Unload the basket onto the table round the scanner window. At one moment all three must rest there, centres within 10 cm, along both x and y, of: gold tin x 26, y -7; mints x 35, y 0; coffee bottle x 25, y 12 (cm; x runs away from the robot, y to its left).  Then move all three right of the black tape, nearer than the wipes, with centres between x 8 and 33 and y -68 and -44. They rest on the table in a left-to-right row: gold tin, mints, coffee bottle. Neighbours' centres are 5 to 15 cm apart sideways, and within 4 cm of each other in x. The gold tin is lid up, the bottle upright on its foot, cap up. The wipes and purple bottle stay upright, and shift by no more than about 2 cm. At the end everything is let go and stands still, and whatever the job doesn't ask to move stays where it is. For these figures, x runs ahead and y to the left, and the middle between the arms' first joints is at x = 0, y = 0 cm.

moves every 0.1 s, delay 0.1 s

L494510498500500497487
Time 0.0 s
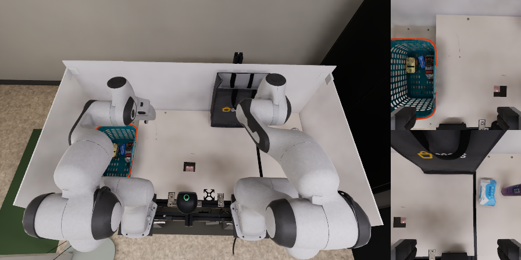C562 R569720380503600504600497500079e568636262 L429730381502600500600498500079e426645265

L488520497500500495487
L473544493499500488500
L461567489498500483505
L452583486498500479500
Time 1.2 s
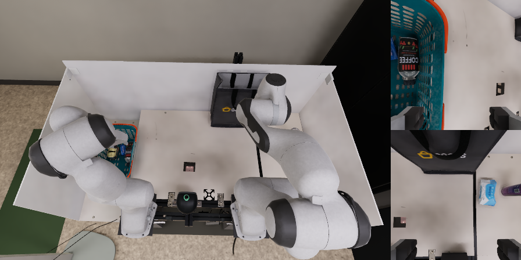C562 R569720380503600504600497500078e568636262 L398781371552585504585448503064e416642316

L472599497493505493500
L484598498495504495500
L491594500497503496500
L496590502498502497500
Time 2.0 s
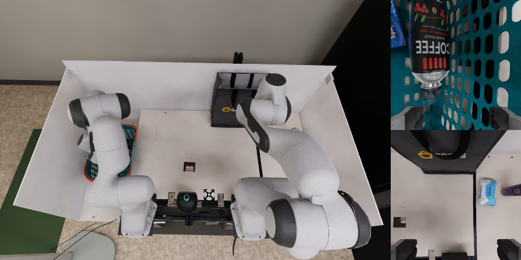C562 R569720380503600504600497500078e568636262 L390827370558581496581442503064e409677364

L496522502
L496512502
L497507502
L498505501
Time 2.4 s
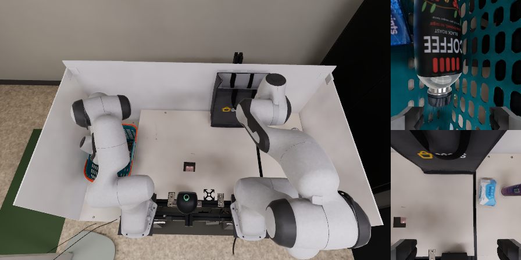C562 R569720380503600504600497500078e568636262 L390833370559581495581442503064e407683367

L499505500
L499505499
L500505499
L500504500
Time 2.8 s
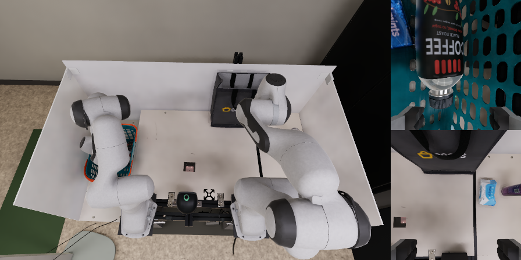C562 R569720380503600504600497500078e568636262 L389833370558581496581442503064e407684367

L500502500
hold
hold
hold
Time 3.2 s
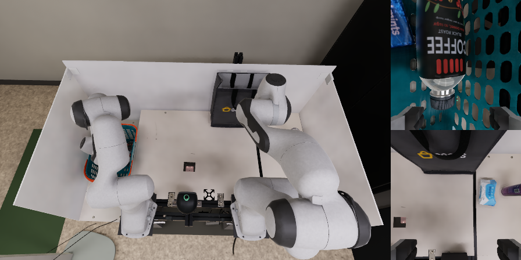C562 R569720380503600504600497500078e568636262 L389834370558581496581442503064e406685368

hold
L501506499
L502513497501500500500
L503523496
L504531494501501499500
L503533495
L501533497
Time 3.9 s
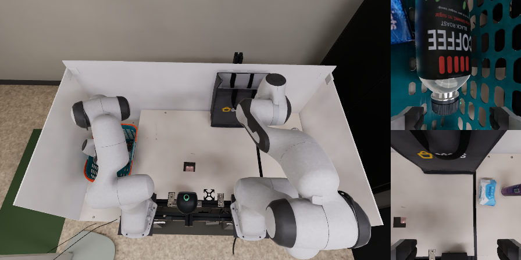C562 R569720380503600504600497500078e568636262 L390839369558581497581442502064e405689369

L500528499
L499524501
L499516502
L498509502
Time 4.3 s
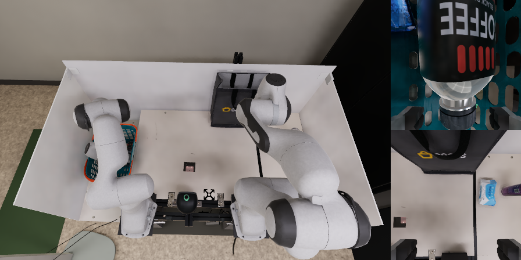C562 R569720380503600504600497500078e568636262 L391847368559581496581441502064e403696371

L498504502
L498501502
hold
hold
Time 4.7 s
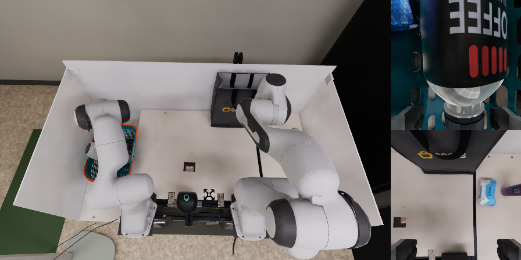C562 R569720380503600504600497500078e568636262 L391849369559581496581441501064e402698372

hold
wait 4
L500500500500500500460
L500500500500500500460
L500500500500500500460
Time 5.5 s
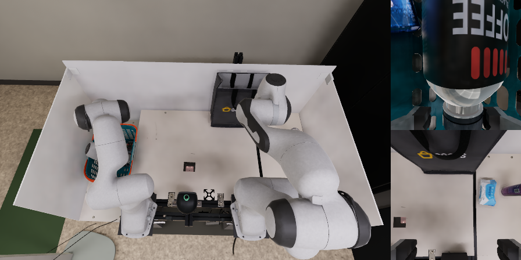C562 R569720380503600504600497500078e568636262 L391849369559581497581441501044e402698371

L500500500500500500463
L500500500500500500463
L500500500500500500463
L499489500
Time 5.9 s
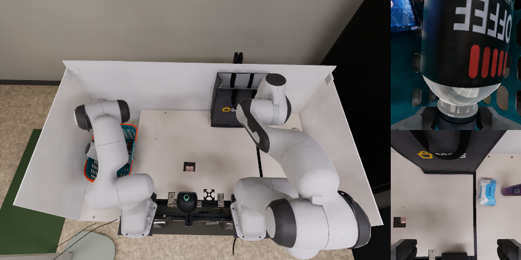C562 R569720380503600504600497500078e568636262 L390849369559581497581441501038e402697371

L498478500
L496461500
L496444499
L497423498499500502490
L501407497498500503490
L505393496498500505490
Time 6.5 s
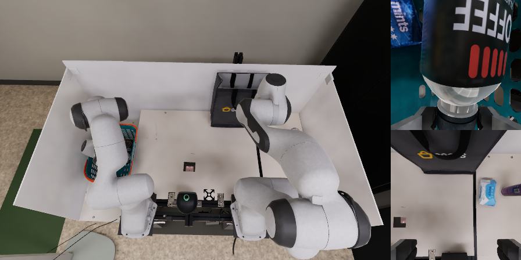C562 R569720380503600504600497500078e568636262 L387839370557582498582443500038e403688367

L509384495498499507490
L515382493497498507490
L519383491497498507490
L531394489491496504490
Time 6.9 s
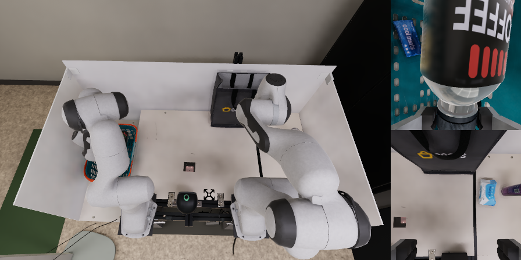C562 R569720380503600504600497500078e568636262 L384811372550587495587450501038e412664353

L541405488486494502490
L557423487477491497490
L569437487469488493490
L578453486460486490490
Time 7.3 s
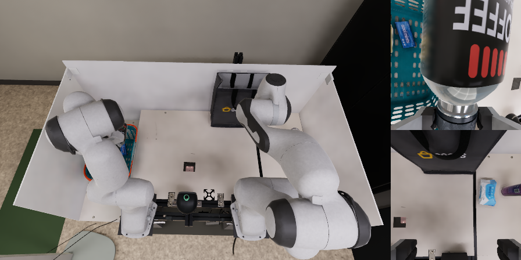C562 R569720380503600504600497500078e568636262 L392784372548586485588453512038e417646330

L581464485453486489490
L582474484449486488490
L581480484446487489490
L582487482445486489490
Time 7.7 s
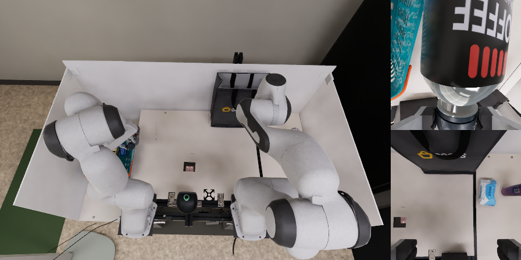C562 R569720380503600504600497500078e568636262 L417772369563567461576454545038e420644325

L583493480444486488490
L585498475444486488490
L586502472444487487490
L578505473449489489490
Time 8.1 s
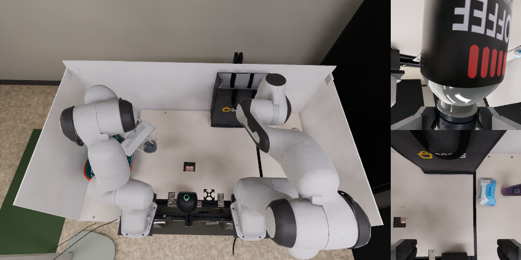C562 R569720380503600504600497500078e568636262 L443769363578531446561475575038e426649337

L570507474454490490490
L548520480466493493490
L529532485477496495490
L513532491485498497490
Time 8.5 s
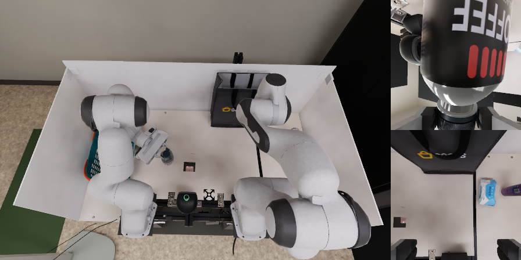C562 R569720380503600504600497500078e568636262 L463773357586502448552501586038e432659351

L504529496490500498490
L500520500494500498490
L499514501496501498490
L500506501497500498490
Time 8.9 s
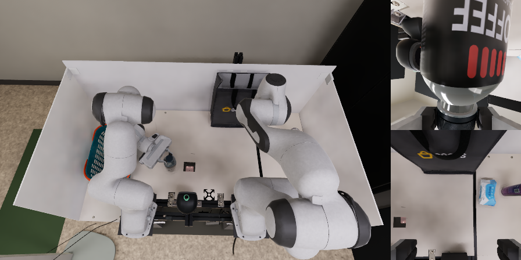C562 R569720380503600504600497500078e568636262 L465782356586498449551508586038e435667359

L500503499497501498490
L500503498
L501503498
L500503498
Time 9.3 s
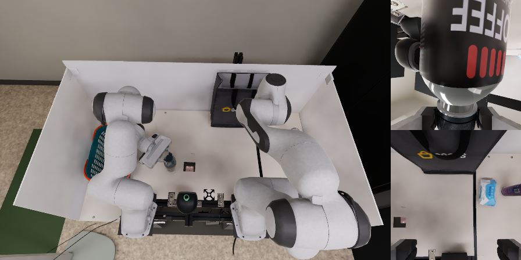C562 R569720380503600504600497500078e568636262 L465783356586497450550508586038e434669360

L500503498
L500503497
L500503497
L500503497
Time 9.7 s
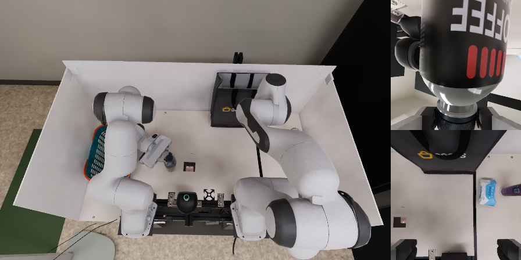C562 R569720380503600504600497500078e568636262 L465783356586496450550508586038e434669361

L500503497
L500503497499501500540
L500503497499501500540
L500503497499501500540
L500501497499501500519
L500499498
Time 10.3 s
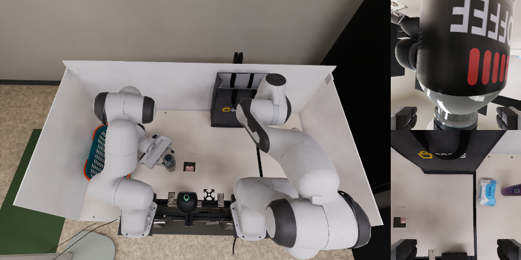C562 R569720380503600504600497500078e568636262 L465784356586496449551509586078e435670361

L500497499
L500496500
L500496500
L495487503
L490478506
L475462513503503503494
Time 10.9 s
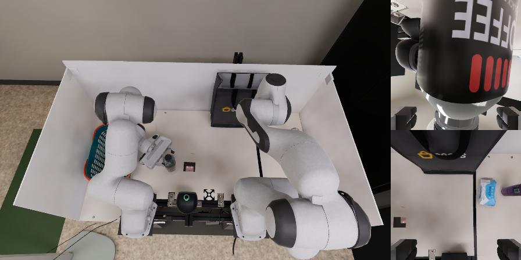C562 R569720380503600504600497500078e568636262 L465784356586495449551509586078e434670361

L461449519505507506494
L448450525513514514500
L442456527519520520500
L440467528525525525500
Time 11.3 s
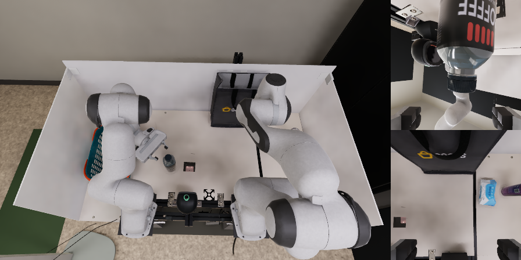C562 R569720380503600504600497500078e568636262 L454775361581504441559505581070e432662354

L440476527529528528500
L442482526530530530500
L443484525530531530500
L443485525530530530500
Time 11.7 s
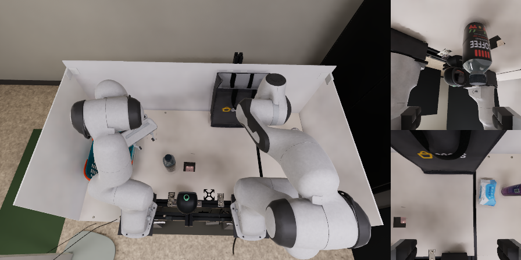C562 R569720380503600504600497500078e568636262 L434768369555542428579503561070e429651341

L442486525531530529500
L440489522531529528500
L439494517530528527500
L437503509529526525500
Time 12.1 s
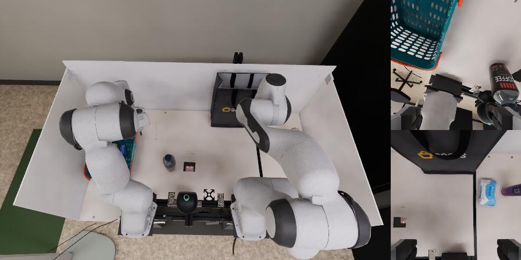C562 R569720380503600504600497500078e568636262 L415765379513574434593514534070e427645329

L435511502528525523500
L433522495527524521500
L431530489526523520500
L431540484524521517500
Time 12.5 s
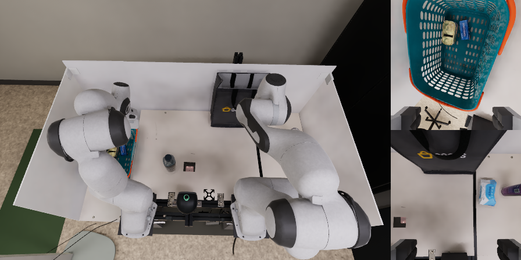C562 R569720380503600504600497500078e568636262 L392769384474587459593534512070e423642321

L434547481523519515500
L444555482519516512500
L453561486515513510500
L471550490509508506500
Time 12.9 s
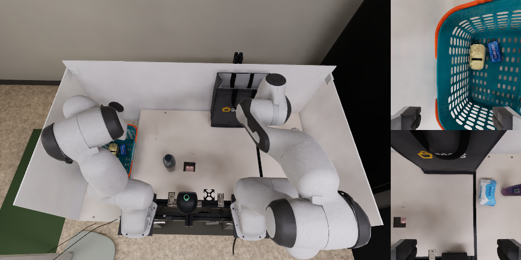C562 R569720380503600504600497500078e568636262 L371780381452587488587549501070e419643324

L479554495506505505500
L481556501505504505500
L484545504504502503500
L486555502502501502500
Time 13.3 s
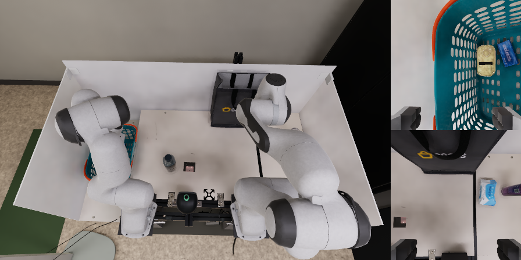C562 R569720380503600504600497500078e568636262 L365794378446584499584554498070e419652341

L489563502502500501500
L492573502
L495581501
L495582501
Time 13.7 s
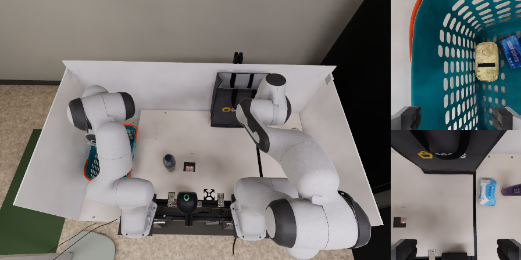C562 R569720380503600504600497500078e568636262 L363809378444583501583556496070e417665356

L496581502
L496566503
L495552503
L495532503
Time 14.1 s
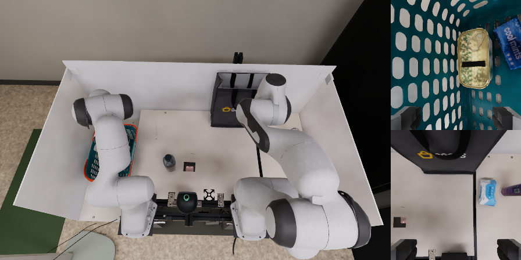C562 R569720380503600504600497500078e568636262 L363830377444583500583556496070e410680366

L495516503
L495506503
L496501503
L497500502
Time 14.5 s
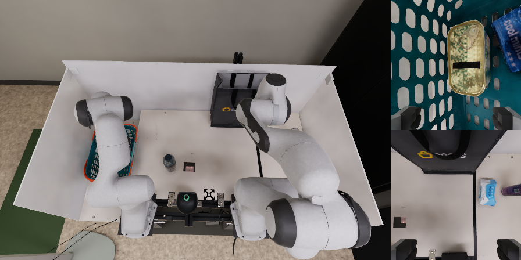C562 R569720380503600504600497500078e568636262 L362836378445583500583555496070e408687369

L497500500
L498500499
hold
hold
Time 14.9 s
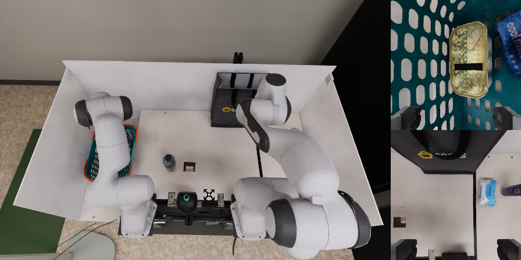C562 R569720380503600504600497500078e568636262 L362836378445583501583555498070e408687369

hold
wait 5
L499507499499499500500
L498514499497499500500
L497524498496498501500
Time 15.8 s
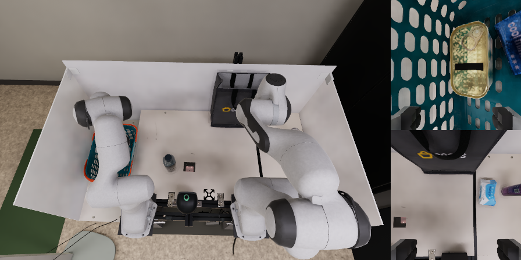C562 R569720380503600504600497500078e568636262 L361836378445583501583555499070e407687369

L496533497495497501500
L496537496495498501500
L495538497496499500500
L495534498497499500500
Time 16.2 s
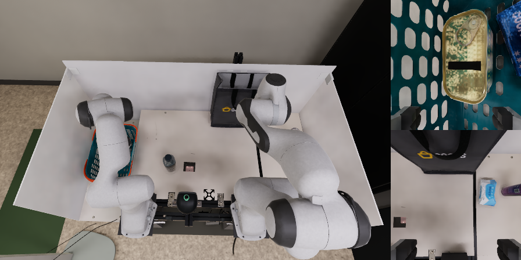C562 R569720380503600504600497500078e568636262 L361842378444583498583556499070e407693371

L495530499
L496521500
L497513500
L498508505
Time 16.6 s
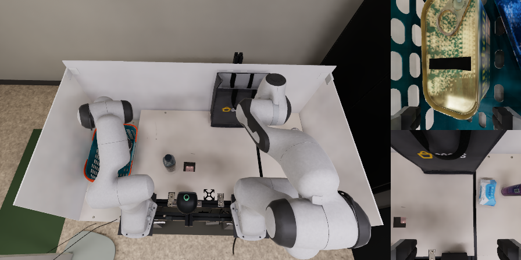C562 R569720380503600504600497500078e568636262 L360849377444583497583556498070e405699373

L499505510
L499504515
L499504517
L499504517
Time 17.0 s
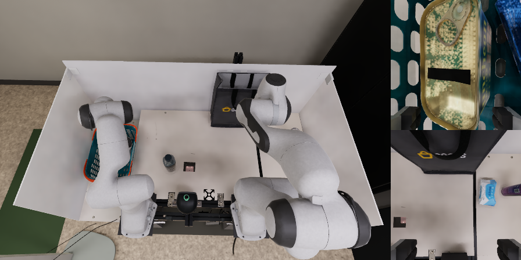C562 R569720380503600504600497500078e568636262 L360850380444583497583556500070e405700373

L500505516
L500505511
L501506506497501499500
L501506502497501499500
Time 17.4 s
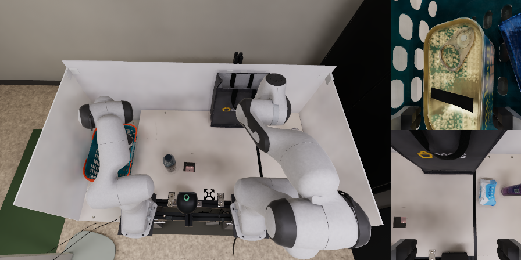C562 R569720380503600504600497500078e568636262 L359850384443582497582557500070e405700373

L502506501497500499500
L502505501
L502505500
L501505500
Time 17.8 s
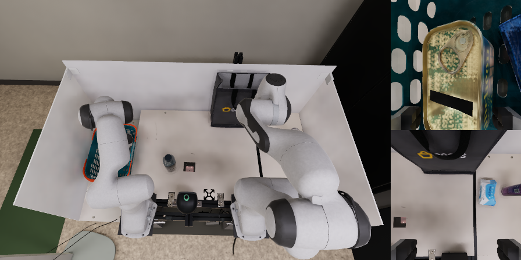C562 R569720380503600504600497500078e568636262 L359850385443582496582557500070e405700373

L501505500
L500505500
L501505500
L501505500
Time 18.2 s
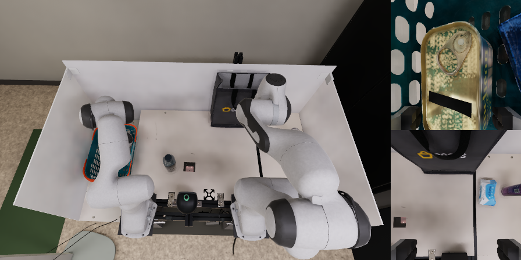C562 R569720380503600504600497500078e568636262 L360850385443582495582557499070e406701373

L501499499
L502494498
L502494498
L502494497
L501497497
L501500497
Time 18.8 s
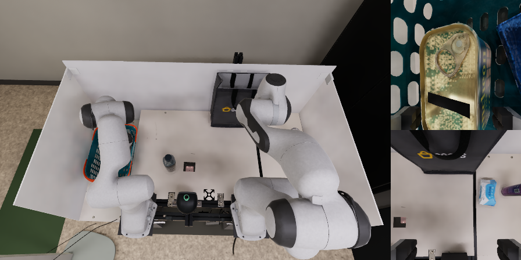C562 R569720380503600504600497500078e568636262 L360850385444582496583556498070e406701373

L501502496
L501505496
L501505496
L501505496
L501505496
L501505496
L501505496
L501505497
L501505497
L501505497
L501502498
L501499500
L500496501
L500494503
L500494503
L500494503
L501497502
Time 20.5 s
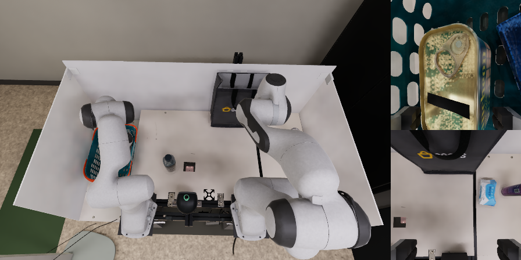C562 R569720380503600504600497500078e568636262 L360850385444582495583556498070e406701373

L501499501
L501502500
L501505499
L501505499
L501505499
L501504499
L501504499
L501504499
L501504499
L501504499
L501504499
L501502500
L500499501
L500497502
L500494503
L500494503
L500494503
L500497503
L500500502
L501502502
L501505502
L501504502
L501504502
L501504502
L501504502
L501504502
L501504501
L501504501
L501504500
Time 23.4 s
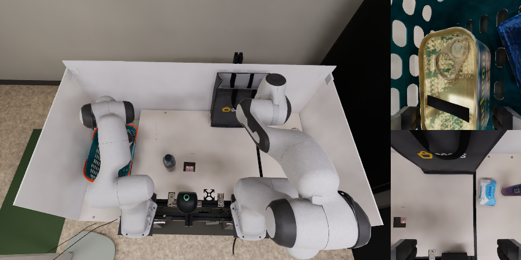C562 R569720380503600504600497500078e568636262 L360850386444582495583556498070e406701374

L501504500
L501504499
L501504499500500500460
L501504499500500500460
L500504499500500500460
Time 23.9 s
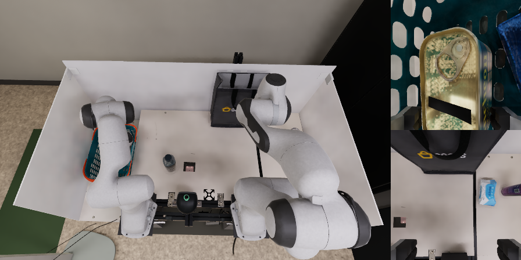C562 R569720380503600504600497500078e568636262 L360850386444582495583556498066e406701374

L500504499500500500460
L500504499500500500460
L501493498
L502482498
L503466498
